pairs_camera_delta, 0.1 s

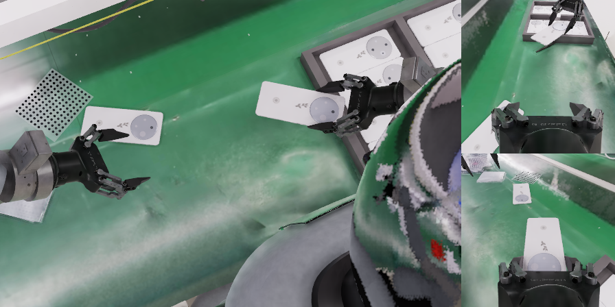R 157 -84 998, -74 5 67, 22 -93 31, 71. L -162 5 933, 66 -12 74, 46 84 -28, 88. Camera 1012, 0 -31 -95

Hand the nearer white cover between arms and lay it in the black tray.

R: position x=+56 y=-8 z=+3 rotation rx=+0.0 ry=+4.1 rz=+10.3 grip=-11 | L: position x=-33 y=+17 z=-11 rotation rx=+0.3 ry=-1.2 rz=-4.9 grip=+1
